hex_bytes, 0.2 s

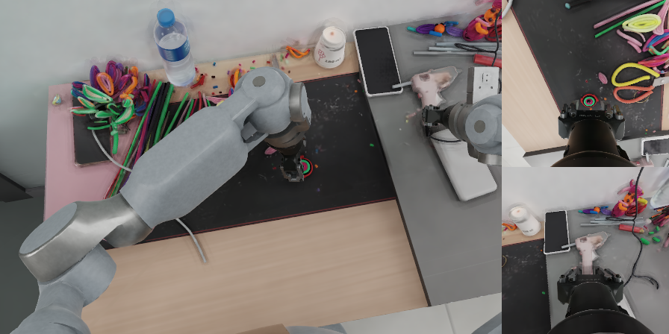R 373 957 424, 1 89 46, 100 0 -2, 28. L 103 976 317, 26 97 -2, 9 0 100, 59. Camera 989, 0 95 31, 100 0 0

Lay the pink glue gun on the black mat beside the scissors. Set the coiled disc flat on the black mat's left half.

800800800800800800FFF81E7F88047F47FF7DC6C3
